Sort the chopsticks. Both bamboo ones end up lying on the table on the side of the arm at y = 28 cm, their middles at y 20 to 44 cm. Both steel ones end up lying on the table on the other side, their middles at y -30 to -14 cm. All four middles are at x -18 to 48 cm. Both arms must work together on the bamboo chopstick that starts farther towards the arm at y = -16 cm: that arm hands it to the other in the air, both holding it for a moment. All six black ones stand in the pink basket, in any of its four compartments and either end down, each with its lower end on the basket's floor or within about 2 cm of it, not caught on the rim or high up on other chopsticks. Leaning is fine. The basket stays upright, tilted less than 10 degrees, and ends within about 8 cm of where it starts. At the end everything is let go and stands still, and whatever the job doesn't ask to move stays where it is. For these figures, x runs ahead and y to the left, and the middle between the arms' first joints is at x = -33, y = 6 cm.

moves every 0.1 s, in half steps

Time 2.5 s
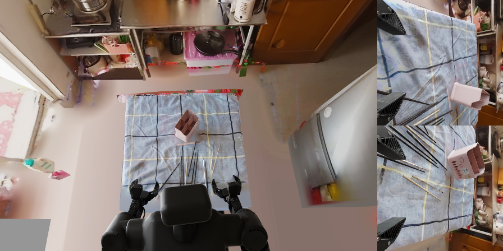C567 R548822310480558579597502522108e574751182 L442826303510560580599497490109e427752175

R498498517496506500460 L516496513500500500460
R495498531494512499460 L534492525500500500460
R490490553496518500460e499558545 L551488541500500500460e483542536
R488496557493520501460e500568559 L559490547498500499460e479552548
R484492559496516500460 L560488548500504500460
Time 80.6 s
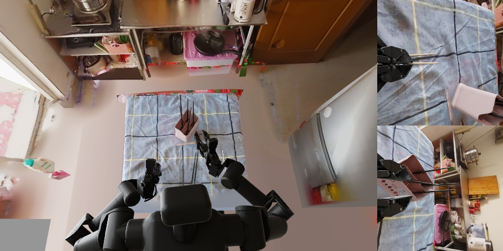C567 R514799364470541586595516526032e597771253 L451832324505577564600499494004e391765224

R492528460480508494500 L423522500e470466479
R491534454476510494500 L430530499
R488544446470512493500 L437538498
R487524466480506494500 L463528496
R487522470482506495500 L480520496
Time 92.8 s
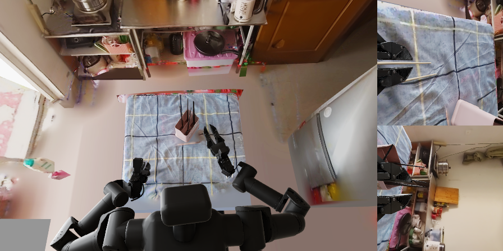C567 R524782368460504592592499540025e611757256 L436830324503576564600500495016e383756221

done
